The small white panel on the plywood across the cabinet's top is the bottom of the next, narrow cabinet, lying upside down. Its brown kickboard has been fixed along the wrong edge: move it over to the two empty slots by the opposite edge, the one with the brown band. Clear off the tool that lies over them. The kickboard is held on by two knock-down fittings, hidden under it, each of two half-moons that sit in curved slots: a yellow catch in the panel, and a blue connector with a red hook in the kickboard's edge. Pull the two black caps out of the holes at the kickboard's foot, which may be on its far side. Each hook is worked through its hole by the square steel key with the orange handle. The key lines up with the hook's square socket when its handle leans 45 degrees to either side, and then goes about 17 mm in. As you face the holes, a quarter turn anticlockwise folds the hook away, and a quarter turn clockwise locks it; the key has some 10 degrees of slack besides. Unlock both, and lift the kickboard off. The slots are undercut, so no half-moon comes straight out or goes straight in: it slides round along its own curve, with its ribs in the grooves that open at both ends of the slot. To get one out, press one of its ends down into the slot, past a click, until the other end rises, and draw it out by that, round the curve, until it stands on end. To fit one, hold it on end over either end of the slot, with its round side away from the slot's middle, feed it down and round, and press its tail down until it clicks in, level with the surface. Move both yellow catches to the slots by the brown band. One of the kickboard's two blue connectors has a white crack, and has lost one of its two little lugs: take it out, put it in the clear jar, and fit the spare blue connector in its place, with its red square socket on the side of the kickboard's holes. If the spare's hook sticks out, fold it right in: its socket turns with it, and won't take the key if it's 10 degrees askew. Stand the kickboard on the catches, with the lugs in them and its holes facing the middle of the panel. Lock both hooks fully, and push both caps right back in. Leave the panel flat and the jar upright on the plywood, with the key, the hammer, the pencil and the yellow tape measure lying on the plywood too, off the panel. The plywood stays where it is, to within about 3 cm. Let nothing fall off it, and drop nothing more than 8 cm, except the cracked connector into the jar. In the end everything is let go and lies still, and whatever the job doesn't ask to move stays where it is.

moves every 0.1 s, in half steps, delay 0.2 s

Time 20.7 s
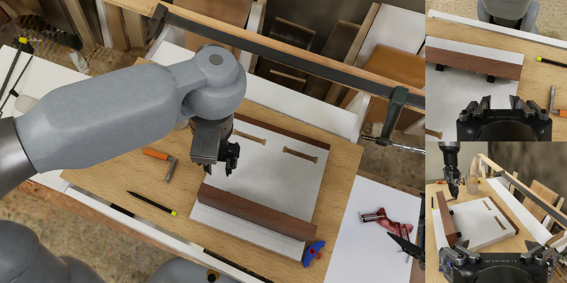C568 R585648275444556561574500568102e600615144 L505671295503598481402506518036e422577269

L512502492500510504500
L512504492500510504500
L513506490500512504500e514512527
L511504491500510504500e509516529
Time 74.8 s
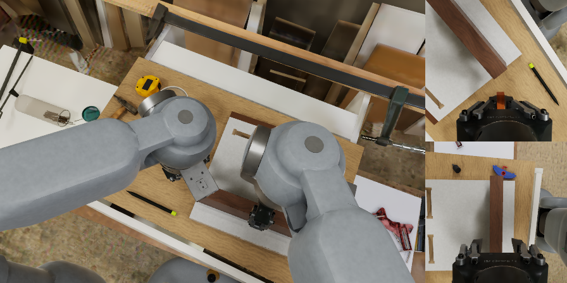C568 R521658275499600499464499407055e543569189 L486674299499599511412504452014e410574250

L484532498502502504490
L488534503503502501490
L486540498502502504490
L488532499
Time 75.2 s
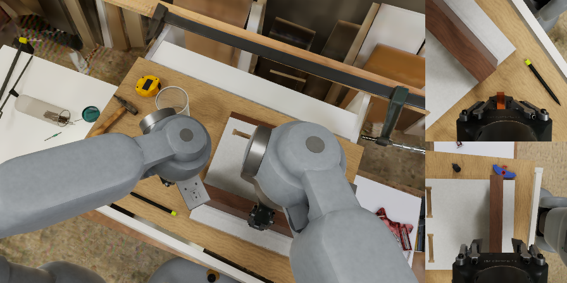C568 R521658275500600499464499407055e545569189 L483683299496599512411503455014e411573250

L491522500
L496518500
L497514499
L497514499
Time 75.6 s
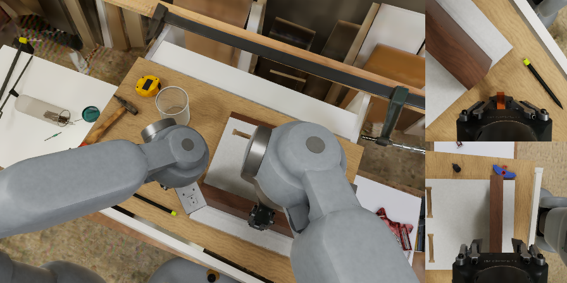C568 R521658275500600499464499407056e545569189 L481689299495599513411502455014e412573251

L498514501e497506517
Re511502504 L500514500e496506520
Re511502504 L502512499
L502506499
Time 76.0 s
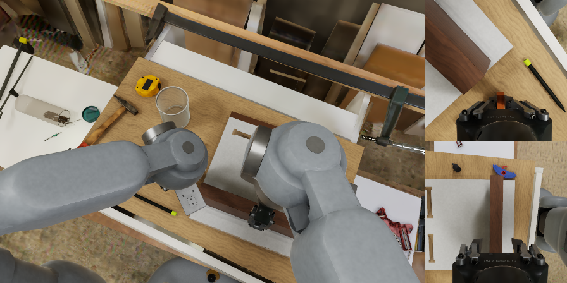C568 R521658275500600499463499407056e546569189 L481692299495599513411501455014e412574253

hold
hold
hold
hold
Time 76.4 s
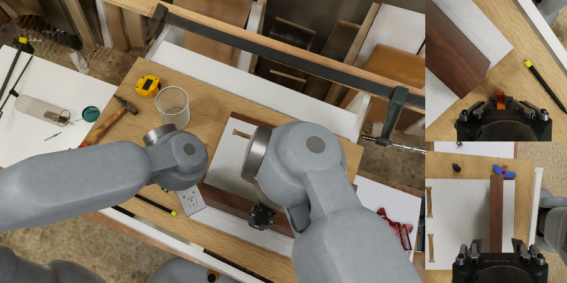C568 R521658275499600499464499407056e547569189 L481693299495599513411501455014e412574255

R501526502499498498492 L501498502500500500517
R499550503501498497492 L500498500500500500517
R497564497498498501494 L500498500500500500514
R498560495 L500498500500500500505
R499546494 L501482497
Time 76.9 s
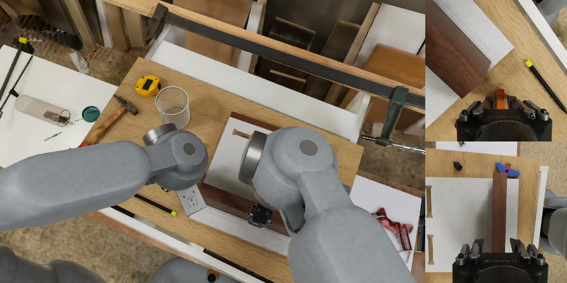C568 R521666276500600501464501407049e548569191 L481693299495599513411501455029e412574254

R499532494 L503468497
R498522496 L504464500
R498514496 L503478501
R499506498499500498460 L502482499
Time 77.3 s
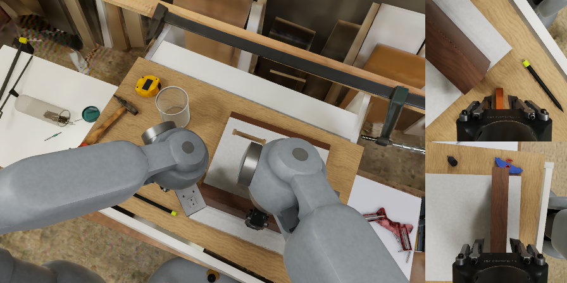C568 R521673276500600500465500406048e549570193 L481688298495599513411501455030e411574253

R499502498500500500460 L501482497
R499500498500500500463 L504482498
R500500500500500500473 L504484498
R500500500500500500473 L502484499
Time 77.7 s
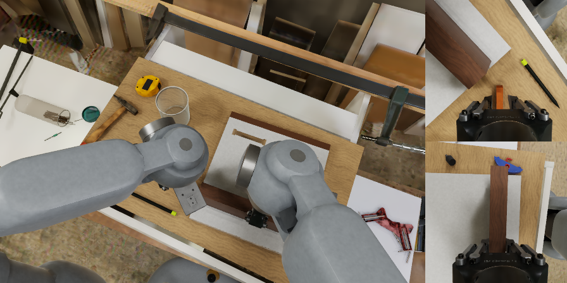C568 R521674276500600500465500406028e549570194 L481685298495599513411501455030e410574251

R500500500500500500473 L502484499
L502486499
L502492499
hold
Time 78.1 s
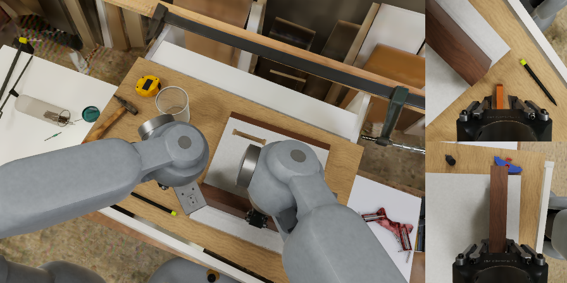C568 R521674276500600500465500406028e549570194 L481682298495599513411501455030e409574250

hold
hold
R500494500
R500488500
R501482502
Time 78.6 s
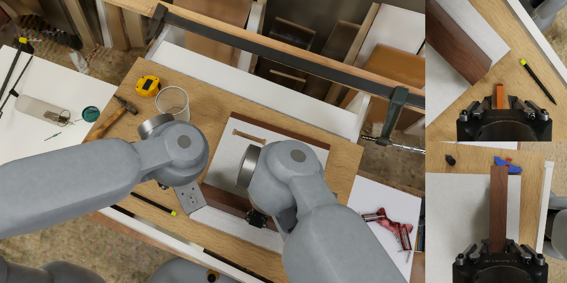C568 R521673275500600499465499406028e549570194 L481682298495599513411501455030e409574250

R501478502
R500484504
R500492504
R501496502
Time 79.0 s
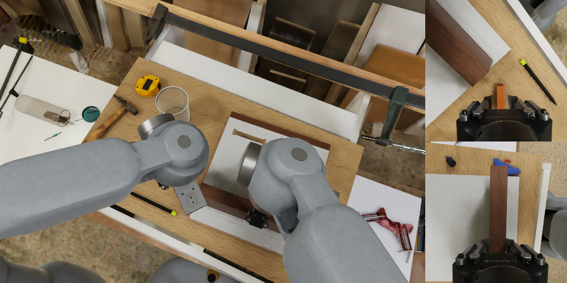C568 R521671275500600499465499406028e549570193 L481682298495599513411501455030e409574250

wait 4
R506466504502506504490
R513434505503512507490
R524428514507522516490
R530442513510528522490
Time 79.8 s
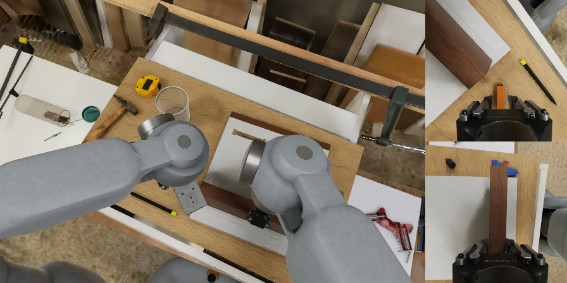C568 R522665275498600499461499408028e550570190 L481682298495599513411501455030e409574250

R531454510507530525490e517504464
R526458510504530524490e505502467
R523466507501528526490
R514472507500526530490
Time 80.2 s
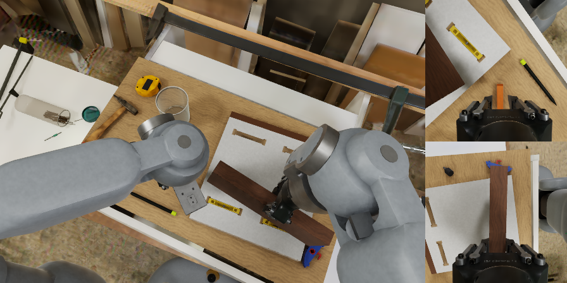C568 R527655277482598506444495417028e554571184 L481682298495599513411501455030e409574250

R504480505497522532490e517504490
R502488504495520533490e506502495
R496492502493518534490
R492496501493514534490
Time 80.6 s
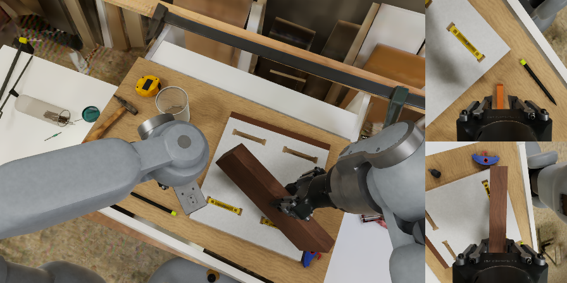C568 R528650279462592509434480427028e559572181 L481682298495599513411501455030e409574250

R485500500490512535490
R482502499490510537490e527508516
R481504497489508538490e526508519
R481506497489506538490
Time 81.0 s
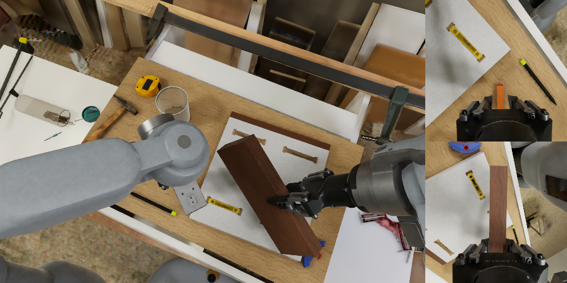C568 R525648279441580509436460435028e565574183 L481682298495599513411501455030e409574250

R479508498489504538490
R481508497489504538490
R486512498489504540490
R491514500489504540490
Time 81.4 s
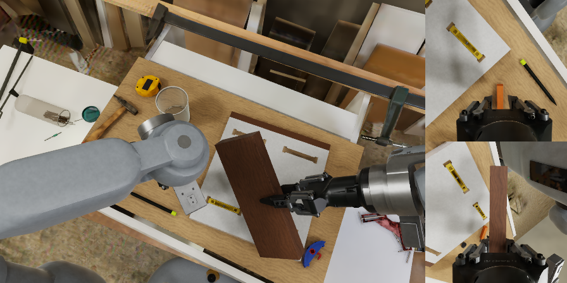C568 R521649279423563506446440441028e573577187 L481682298495599513411501455030e409574250

R497518499489504540490
R500518500492504541490
R506520499490506542490
R507522501490506542490
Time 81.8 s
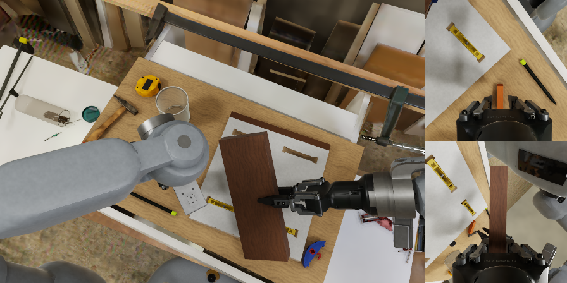C568 R521652280409541506463425446028e585585192 L481682298495599513411501455030e409574250

R510522502491506539490e585580514
R512522503491506539490e589590508
R512516503494506540490
R510514502494506536490
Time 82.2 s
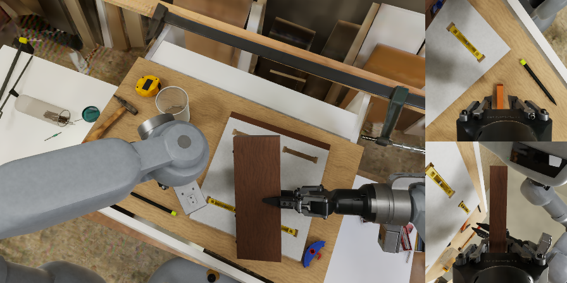C568 R524657281402516509482414452028e599597196 L481682298495599513411501455030e409574250

R509512500494504527490e547568503
R506508499496502521490e546568495
R505504502497502519490
R505504502497502519490
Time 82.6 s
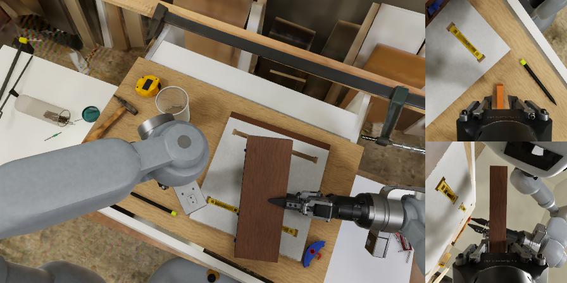C568 R527660281401498512496411455028e609610197 L481682298495599513411501455030e409574250

R505504502497502519490e527552497
R508504503497504517490e531558491
R505498502499502512490
R500494500501500506490
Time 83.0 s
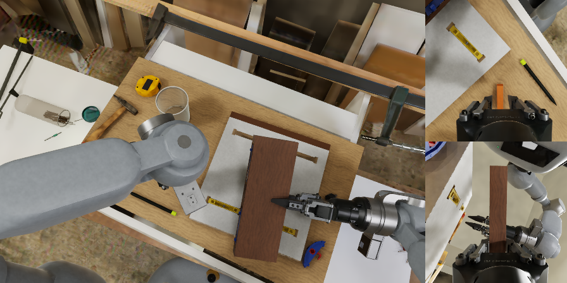C568 R528663282402488514505410457028e613619197 L481682298495599513411501455030e409574250

R497492499e505510498
R497492499
R497494499
R497494499
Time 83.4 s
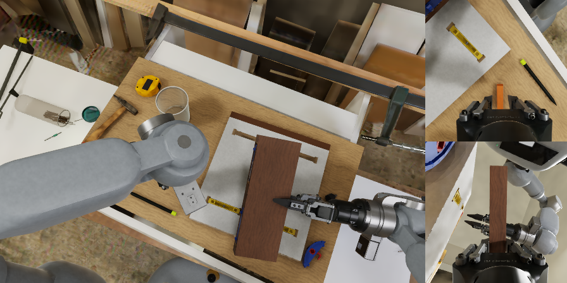C568 R529663282402486514507410457028e615622196 L481682298495599513411501455030e409574250

R497494499
R497496499
hold
hold
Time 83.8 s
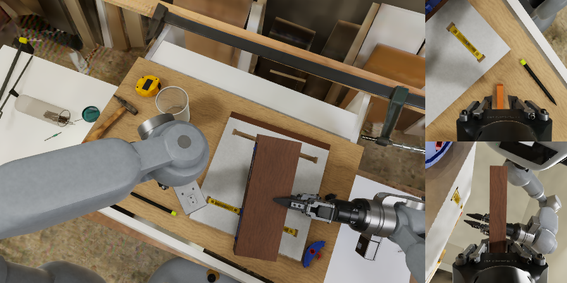C568 R528662282402485514507410457028e615623196 L481682298495599513411501455030e408574250

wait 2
L510494498501512488520
L522486495503522477520
L525484491503524472515
L523488492504524474500
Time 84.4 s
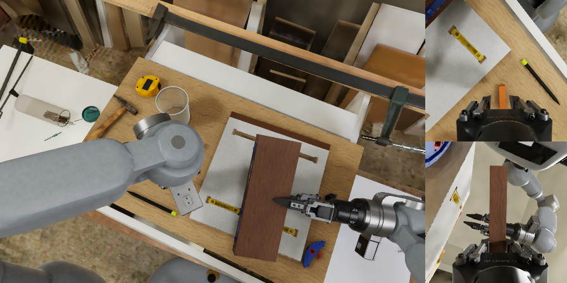C568 R528662282402485514507410457028e615623196 L484680297505599514408510462046e402577250

L523488492503524472500
L522488490503524472500
L522488490503524472500
L524488489501524473500
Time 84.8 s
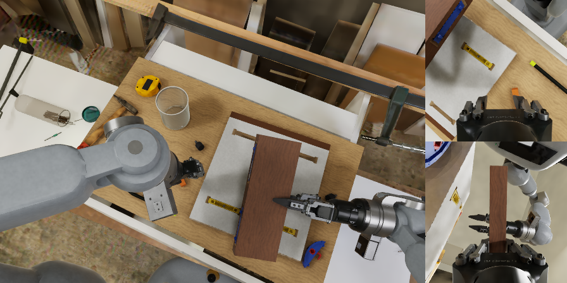C568 R528662282402485514507410457028e615623196 L489676296527595514407529480050e386586251

L524488489501524473500
L524486489503524472500
L524486489503524472500
L524486489503524472500
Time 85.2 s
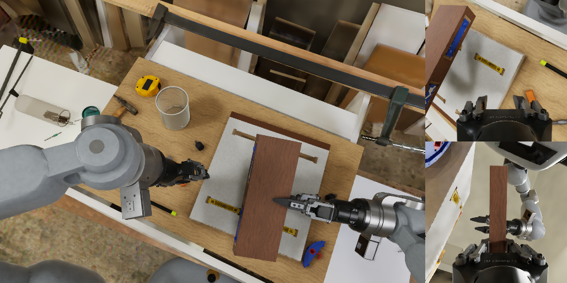C568 R528662282402485514507410457028e615623196 L494673294547588510412548497050e373599255

L524486489501524473500
L524486489501524473500
L525486491503524472500
L526486489503524472500
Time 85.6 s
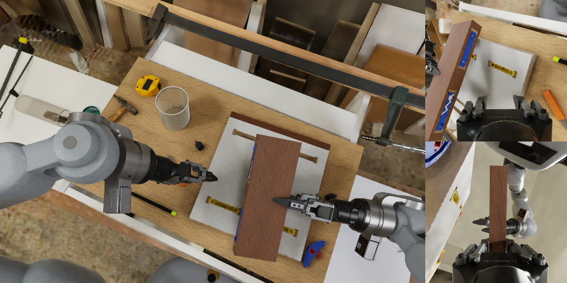C568 R528662282402485514507410457028e615623196 L499669292564577502424564513050e364616261

L526486489501524473500
L524486489500524471500
L523486492500524471500
L525484491501524473500
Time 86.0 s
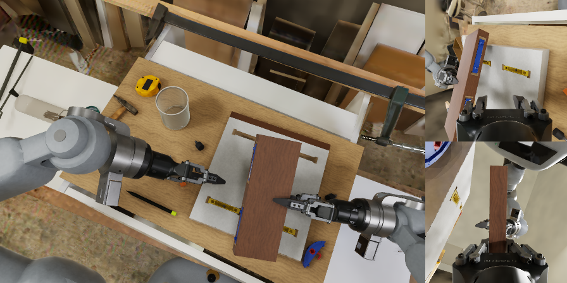C568 R528662282402485514507410457028e615623196 L503665290578562491442577527050e359632267

L525484493501524473500
L525484493503524472500e505528520
L527486492501524473500e509504520
L532486488501524473500
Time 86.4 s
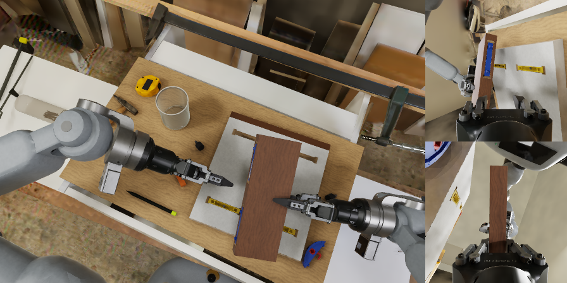C568 R528662282402485514507410457028e615623196 L508662288586546477464585538050e359640272

L540494486500520476500
L539504485499518483500e536430528
L535504486499514487500e537442529
L519502494501506493500
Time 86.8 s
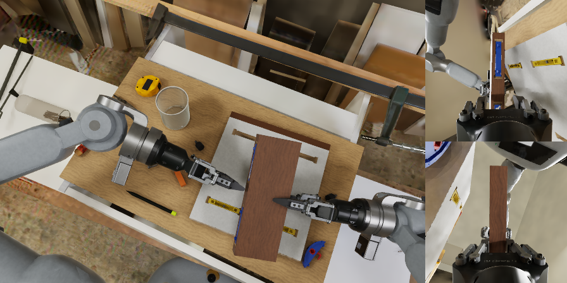C568 R528662282402485514507410457028e615623196 L516660285588530464487589543050e363634276

L515504495
L518504492
L518506487e524460509
L515506489500502500500e523460507
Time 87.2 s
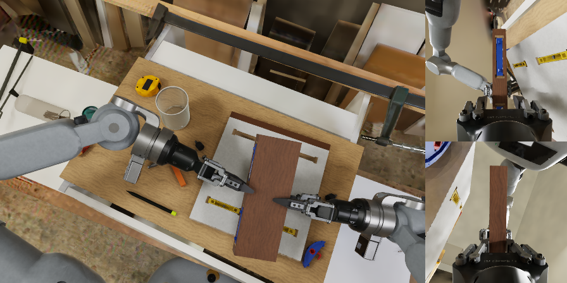C568 R528662282402485514507410457028e615623196 L520660284588528462490589544050e368627280

L514508492
L512508492500502500500
L514506492
L512504492
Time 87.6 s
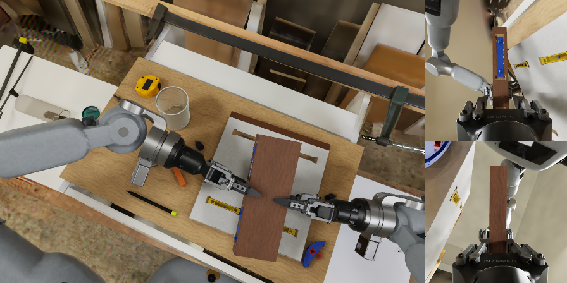C568 R528662282402485514507410457028e615623196 L523661283588528461491589544050e371622281

L506502495
L503500497e508484499
Le508486499
hold
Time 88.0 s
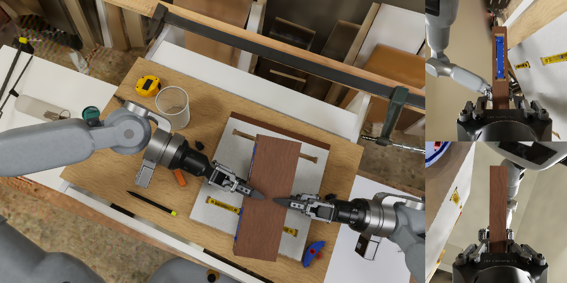C568 R528662282402485514507410457028e615623196 L524661282588527461492589544050e373620282

hold
hold
L500502500499500498460
L499502498499500498460
